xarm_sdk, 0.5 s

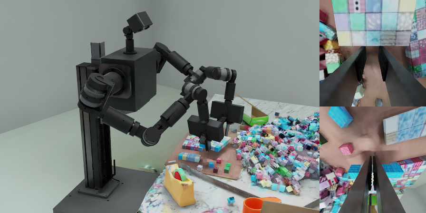R 503 -100 61, 7 30 -95, -97 25 0, 2. L 542 68 64, -5 -21 -98, -97 25 -1, 20. Base. Head -3 56. Camera 833 -1687 853, -32 88 -34, 94 34 0
right.set_servo_cartesian([502.9, -100.1, 61.5, 179.7, 18.0, -104.8])
right.set_gripper_position(16)
left.set_servo_cartesian([542.3, 67.8, 63.5, -179.5, -12.7, -104.5])
left.set_gripper_position(196)
base.move(0.0, 0.0, 0.0)
head.move(-3.4, 56.0)

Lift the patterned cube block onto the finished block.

right.set_servo_cartesian([470.3, -77.7, 61.4, 179.9, 18.0, -105.1])
right.set_gripper_position(25)
left.set_servo_cartesian([509.5, 90.2, 64.3, -179.3, -12.6, -104.4])
